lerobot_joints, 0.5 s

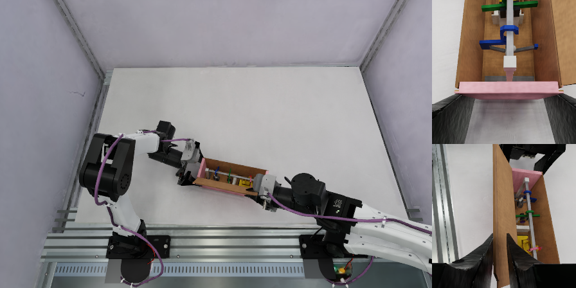R joints 63 39 22 -1 -7 -16, 121 -42 155, 32 89 -31, 94 -26 22, 13. L joints -13 104 51 -37 66 90, 239 103 36, -21 -90 -39, -97 23 1, 78. Camera -167 21 946, 50 4 -87, 0 -100 -4
{"right_j1.pos": 63.0, "right_j2.pos": 39.1, "right_j3.pos": 21.9, "right_j4.pos": -0.7, "right_j5.pos": -7.4, "right_j6.pos": -15.8, "right_grip.pos": 15, "left_j1.pos": -13.3, "left_j2.pos": 104.2, "left_j3.pos": 51.2, "left_j4.pos": -37.4, "left_j5.pos": 66.4, "left_j6.pos": 90.1, "left_grip.pos": 91}

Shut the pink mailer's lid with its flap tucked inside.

{"right_j1.pos": 47.3, "right_j2.pos": 45.4, "right_j3.pos": 24.8, "right_j4.pos": -0.7, "right_j5.pos": -32.2, "right_j6.pos": 3.5, "right_grip.pos": 3, "left_j1.pos": -13.3, "left_j2.pos": 104.2, "left_j3.pos": 51.2, "left_j4.pos": -37.4, "left_j5.pos": 66.4, "left_j6.pos": 90.2, "left_grip.pos": 79}
